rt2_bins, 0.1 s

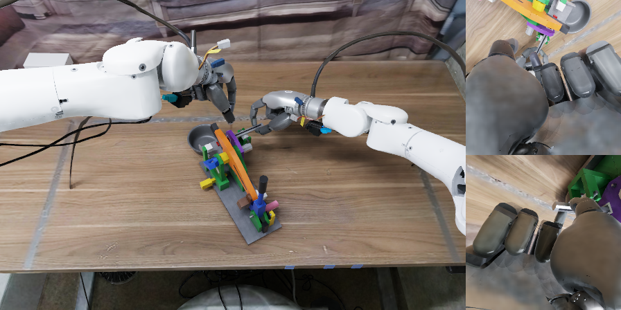R 658 -48 108, -10 51 -86, -97 -23 -3, 10, tips -38 -151 232, -37 -171 232, -14 -141 137, 7 -140 130, 21 -146 122. L 547 22 286, -24 -10 -97, 97 4 -24, 24, tips -58 153 218, -58 186 218, -25 149 131, -6 151 126, 10 156 118. Camera 37 28 877, 57 -1 -82, -3 -100 0

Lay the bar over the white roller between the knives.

0 128 128 128 128 128 128 255 128 128 128 128 128 128 128 128 128 128 128 128 128 128 128 128 128 128 128 128 128 183 128 128 128 128 128 128 128 128 128 128 128 128 128 128 128
